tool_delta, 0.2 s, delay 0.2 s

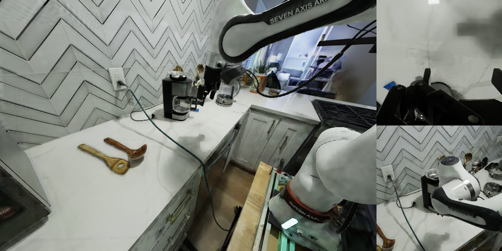R 102 207 552, -3 98 22, -66 15 -74, 83. Camera 409, 3 53 85, 100 -6 0

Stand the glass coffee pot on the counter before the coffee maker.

R456449504489490483499
